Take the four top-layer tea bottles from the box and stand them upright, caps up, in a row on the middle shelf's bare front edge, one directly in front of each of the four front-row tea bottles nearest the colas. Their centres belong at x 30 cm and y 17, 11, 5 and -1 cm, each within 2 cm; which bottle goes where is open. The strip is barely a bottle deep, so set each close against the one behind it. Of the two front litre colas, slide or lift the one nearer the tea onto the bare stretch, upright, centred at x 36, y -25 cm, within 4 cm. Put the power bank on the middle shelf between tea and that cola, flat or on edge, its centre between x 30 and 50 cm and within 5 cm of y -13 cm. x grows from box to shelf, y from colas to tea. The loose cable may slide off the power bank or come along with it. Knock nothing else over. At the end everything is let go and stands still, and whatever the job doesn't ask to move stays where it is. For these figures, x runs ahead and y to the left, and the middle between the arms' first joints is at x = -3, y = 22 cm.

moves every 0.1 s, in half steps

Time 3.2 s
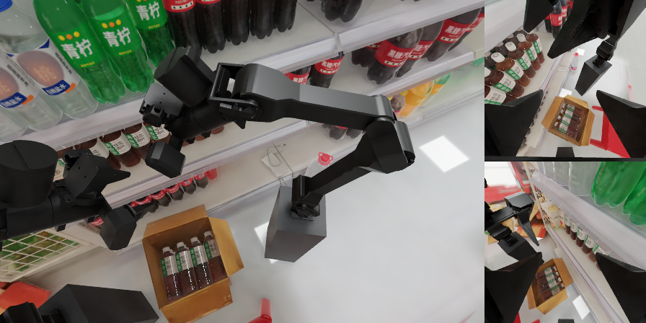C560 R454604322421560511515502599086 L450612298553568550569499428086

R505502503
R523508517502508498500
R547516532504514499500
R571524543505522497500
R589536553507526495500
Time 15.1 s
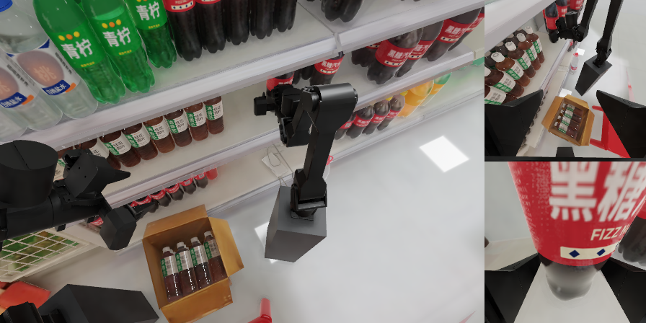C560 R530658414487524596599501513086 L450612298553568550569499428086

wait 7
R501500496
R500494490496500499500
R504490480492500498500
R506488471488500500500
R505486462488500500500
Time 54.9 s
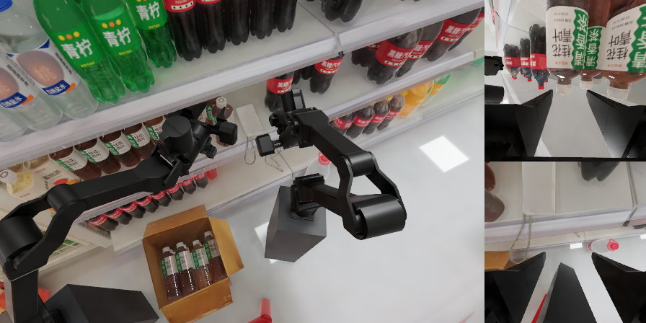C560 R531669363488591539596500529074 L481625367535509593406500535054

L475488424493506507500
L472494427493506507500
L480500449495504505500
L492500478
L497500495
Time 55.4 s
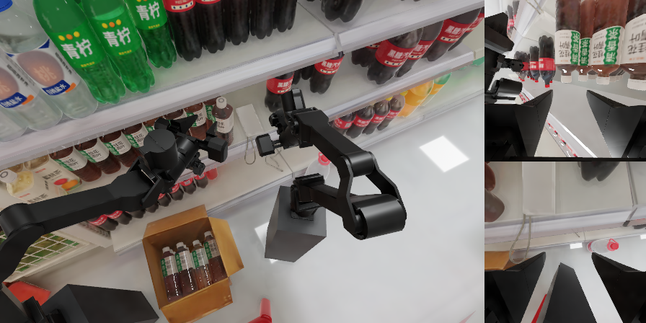C560 R531669363488591539596500529074 L477624354538514592408498538054

hold
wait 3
L502506498498500500500
L507528495492500498500
L514560491482500498500
L518594483470500498500
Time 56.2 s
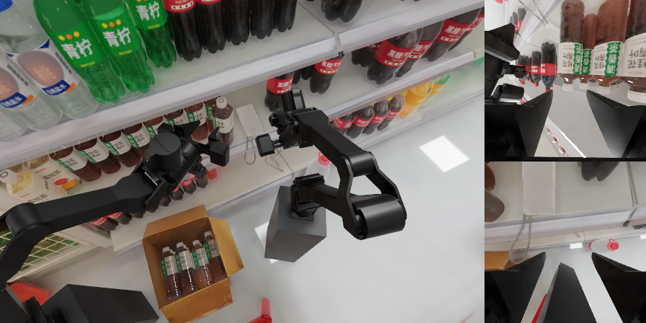C560 R531669363488591539596500529074 L478631353538521590408502538054

L517620475462500498500
L515640466455496499500
L511656453449494500500
L502668439445490501500
L490674429444484503500
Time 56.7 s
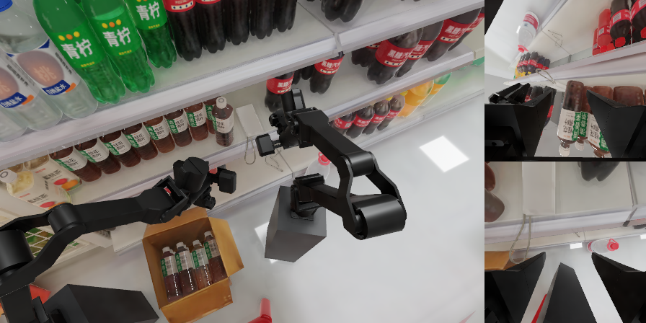C560 R531669363488591539596500529074 L480668341532556576405516528054

L478674418444478507500
L464668407445474511500
L450656402448472514500
L439644398452468517500
L433626399457466520500
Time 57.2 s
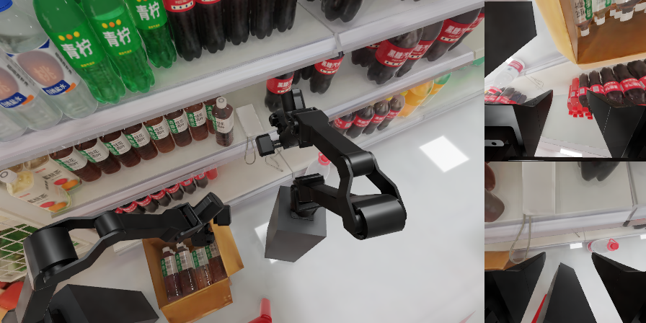C560 R531669363488591539596500529074 L468706317507587549401511496054

L426608402463466523500
L424588409471468523500
L427572418475470524500
L433556429481474523500
L446538444486478518500
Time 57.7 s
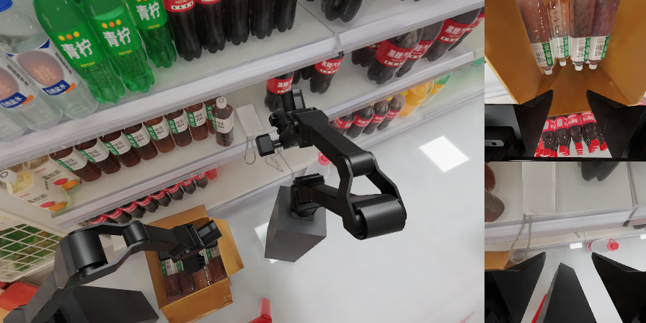C560 R531669363488591539596500529074 L450724296479594527405487471054

L459524461491484513500
L474514476494490509500
L490506490
hold
hold
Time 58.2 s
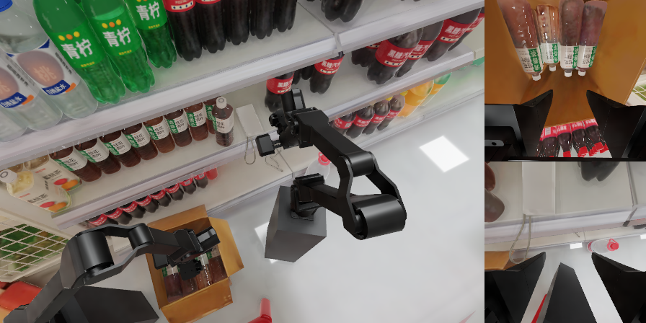C560 R531669363488591539596500529074 L445727292473594523408482466054

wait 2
L499514506
L492550519
L483590533500498500500
L469618541
L460626537502496500500
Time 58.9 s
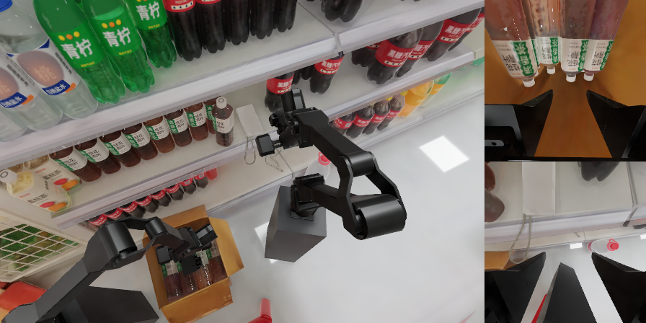C560 R531669363488591539596500529074 L441745298473594522408482464054

L460610527
L471572515
L487530505
L498506502
hold
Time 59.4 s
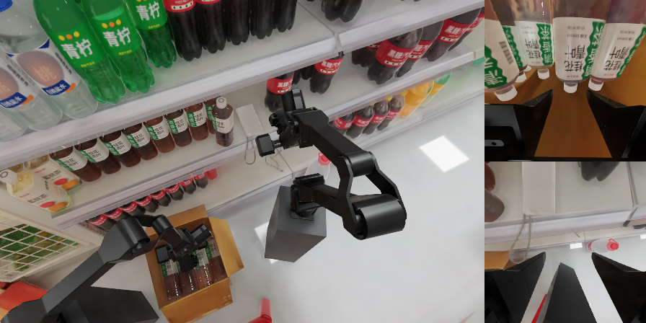C560 R531669363488591539596500529074 L436758300473594522409482463054

hold
hold
hold
L495522507
L483562515
L478572516
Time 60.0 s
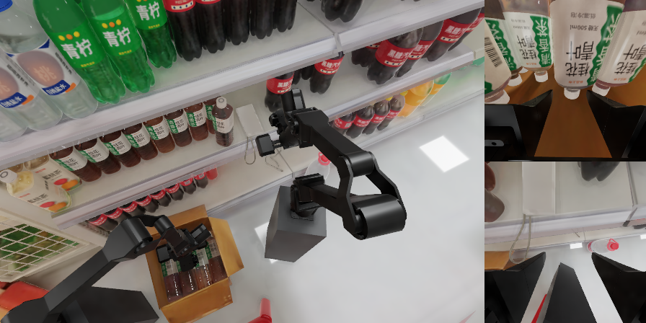C560 R531669363488591539596500529074 L434765302473594522409482463054

L486542507
L499510504
hold
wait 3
L500500498500500500495
L500500500500500500495
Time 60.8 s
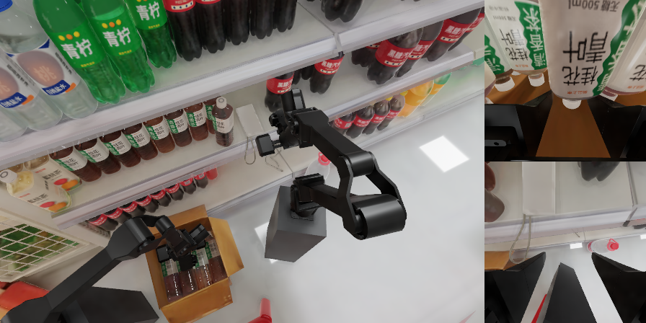C560 R531669363488591539596500529074 L433768302473594522409482463049

L500500500500500500490
L500500500500500500490
L500500500500500500495
L500500500500500500490
L500500500500500500490
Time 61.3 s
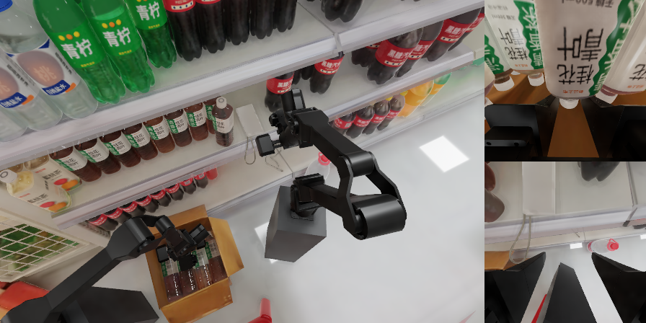C560 R531669363488591539596500529074 L433768302472593522409482463030

L500500500500500500490
L500500498500500500490
L502500500500500500495
L500500500500500500490
L500500500500500500495
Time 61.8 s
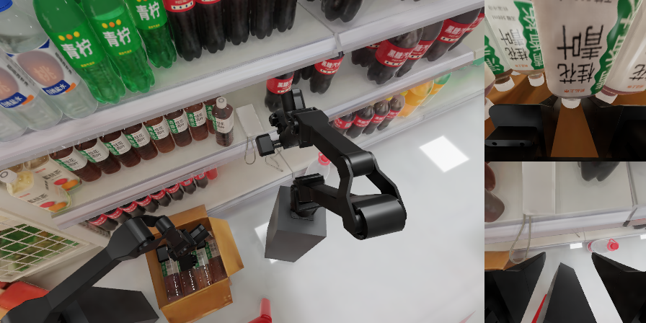C560 R531669363488591539596500529074 L433768302472593522409482463025

L500500500500500500495
L500500500500500500495
L498500500500500500505
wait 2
L504486501
L514452503505502495500
L524414501511502488500
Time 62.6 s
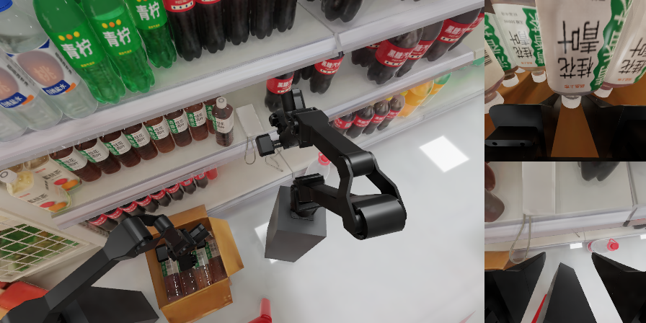C560 R531669363488591539596500529074 L434762302474594524408484464025

L527386499514502482500
L522382494514502482500
L512396490511500484500
L504432491508500489500
L501472496
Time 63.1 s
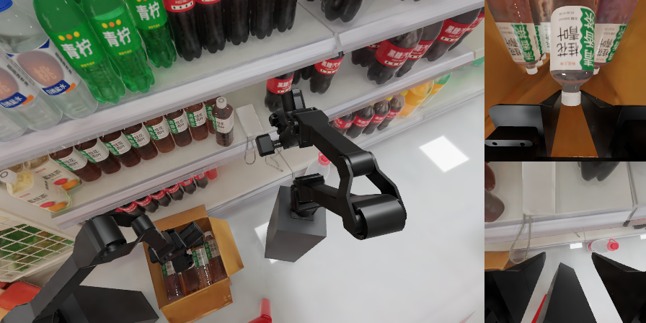C560 R531669363488591539596500529074 L438740301486593533407498464025

L502492500
L504498503
hold
L502498502
hold
L504490501
L516470499500508500500
L527440495500516502500
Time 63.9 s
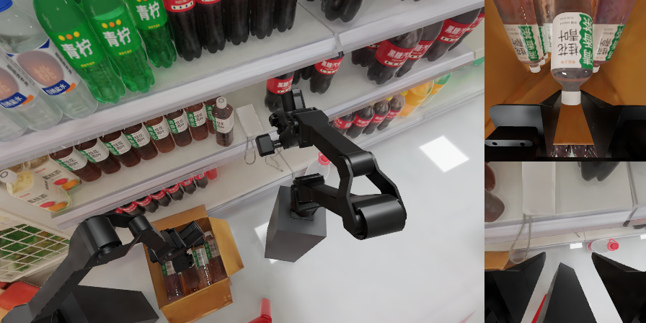C560 R531669363488591539596500529074 L440736301487593533406499467025

L535414489500524502500
L538394481502530502500
L536384473502532502500
L530378463502534502500
L519380455499534504500
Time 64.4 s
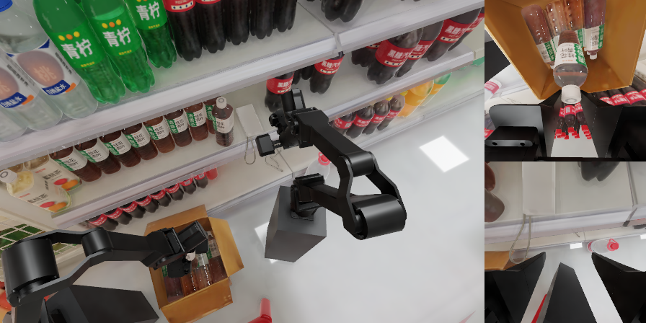C560 R531669363488591539596500529074 L449708295494593536400497493025

L509388453501534504500
L501400453502532502500
L496420458502526502500
L492442468502520502500
L494466480500512500500
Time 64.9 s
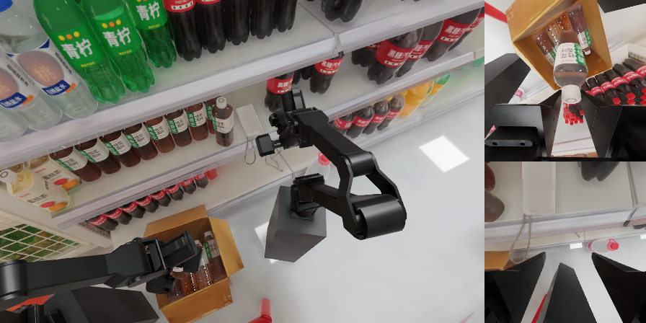C560 R531669363488591539596500529074 L449688285501593537401495515025

L497486493
L500496500
hold
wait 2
L507496507502502498500
L520488522507504493500
